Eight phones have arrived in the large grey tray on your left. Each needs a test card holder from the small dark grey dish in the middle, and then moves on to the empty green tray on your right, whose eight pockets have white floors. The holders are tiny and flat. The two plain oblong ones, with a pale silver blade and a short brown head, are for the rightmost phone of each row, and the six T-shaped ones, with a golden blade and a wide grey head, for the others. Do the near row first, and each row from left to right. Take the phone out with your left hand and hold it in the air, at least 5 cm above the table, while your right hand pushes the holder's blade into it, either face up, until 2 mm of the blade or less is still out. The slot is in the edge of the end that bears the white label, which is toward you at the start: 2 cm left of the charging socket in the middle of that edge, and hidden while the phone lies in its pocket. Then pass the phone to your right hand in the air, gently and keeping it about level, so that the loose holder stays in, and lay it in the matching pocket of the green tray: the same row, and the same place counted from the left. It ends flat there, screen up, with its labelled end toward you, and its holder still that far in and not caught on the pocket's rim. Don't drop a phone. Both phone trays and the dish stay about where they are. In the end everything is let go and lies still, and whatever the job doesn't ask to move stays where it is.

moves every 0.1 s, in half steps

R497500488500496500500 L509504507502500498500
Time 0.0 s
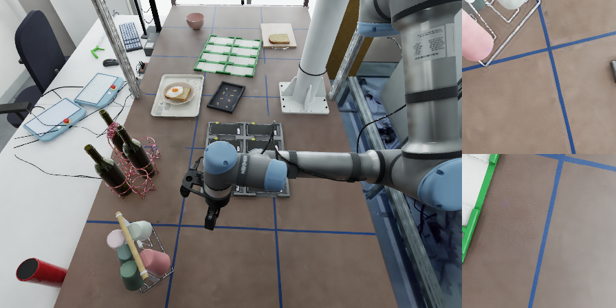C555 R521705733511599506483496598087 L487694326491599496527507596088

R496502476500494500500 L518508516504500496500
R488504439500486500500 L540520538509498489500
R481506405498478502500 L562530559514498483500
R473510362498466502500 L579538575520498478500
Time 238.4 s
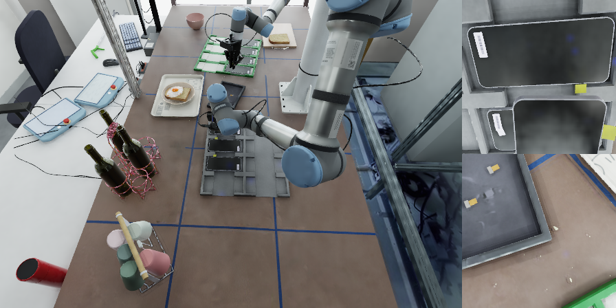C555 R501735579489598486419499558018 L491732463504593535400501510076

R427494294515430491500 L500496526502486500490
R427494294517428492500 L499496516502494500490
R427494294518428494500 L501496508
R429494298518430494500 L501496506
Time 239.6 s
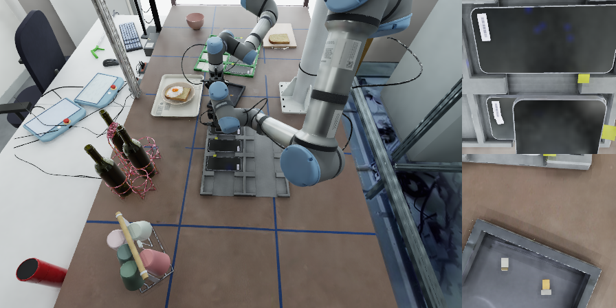C555 R481739523499600500400499495018 L491732466503593536400501506076

R499526488
R501516494
R502508496
R502504496
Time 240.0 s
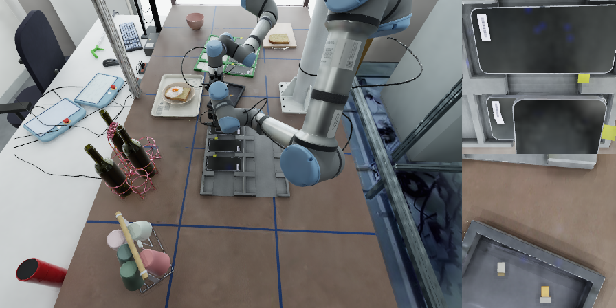C555 R481743522500600500400500493018 L491732466503593536400501506076

R502502498
R502502498
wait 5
R498510500
R498522500
R500532500
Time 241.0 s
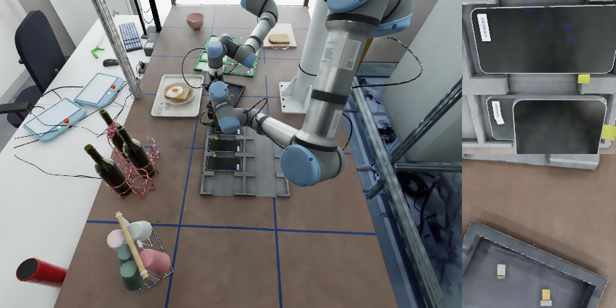C555 R481744522499600500400499493018 L491732465503593536400501506076

R500536500
R500530500
R500524500
R500516500
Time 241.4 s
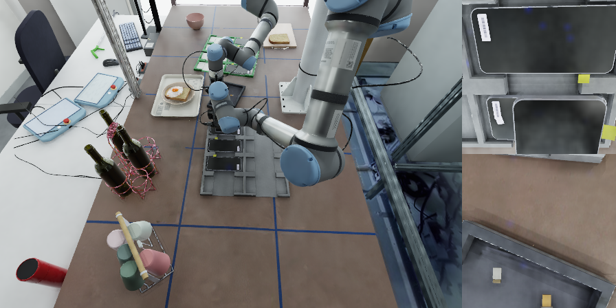C555 R481748522499600500400499493018 L491732465503593536400501506076

R500510500
R500506500
hold
hold
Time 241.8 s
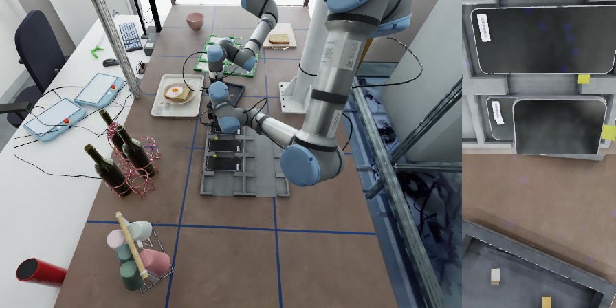C555 R481749522499600500400499493018 L491732465503593536400501506076

hold
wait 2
R500498500500502500493
R500498500500502500493
R500498500500502500493
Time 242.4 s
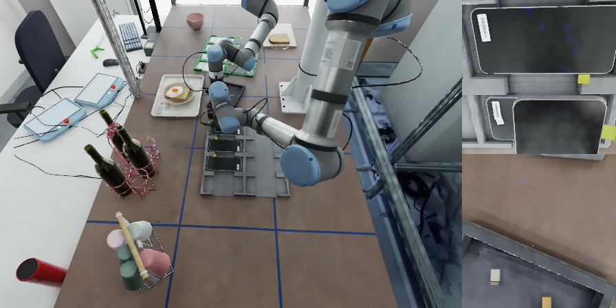C555 R481749522499600500400499493018 L491732465503593536400501506076

hold
hold
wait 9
R500490500
R500482500
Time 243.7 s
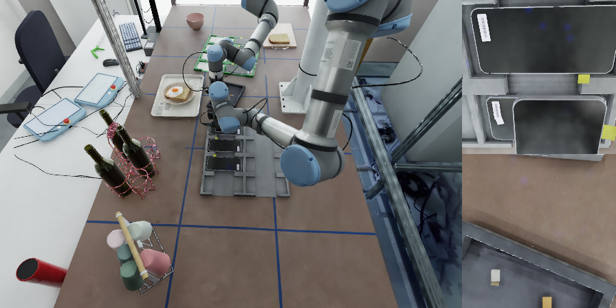C555 R481748522499600500400499494012 L491732465503593536400501506076

R507456493
R513434487
R536422460500506500500
R558416434502510500500
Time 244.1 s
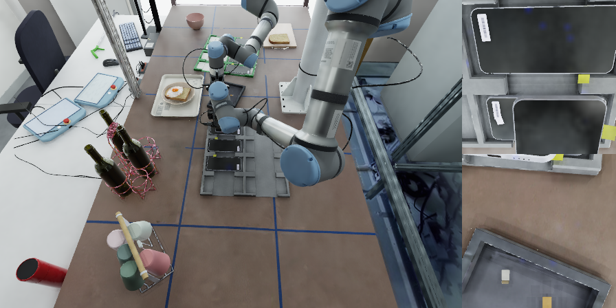C555 R483742520499600500400499495012 L491732465503593536400501506076

R576418413502516498500
R592420393502516498500
R585432400502516498500
R576442407500514498500
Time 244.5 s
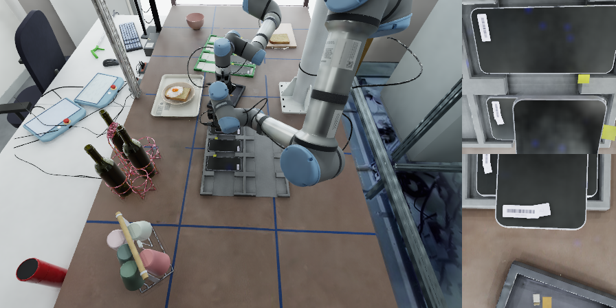C555 R492733509500600501400500501012 L491732465503593536400501506076

R553458425500510500500
R535472441500506500500
R520484456
R511492467
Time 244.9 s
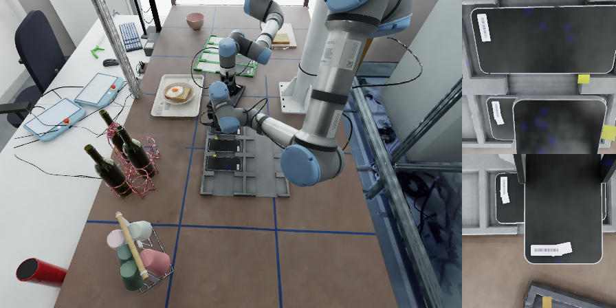C555 R497728501500600501400500504012 L491732465503593536400501506076

R506498475
R502500478
R501500484
R501500488
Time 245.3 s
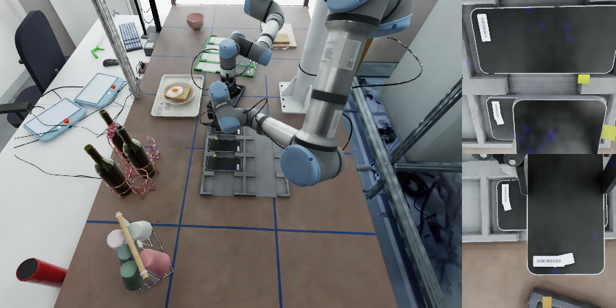C555 R497728499501600501400501504012 L491732465503593536400501506076

R501500492
R502500496
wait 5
R500500496
R501500494
R501500490
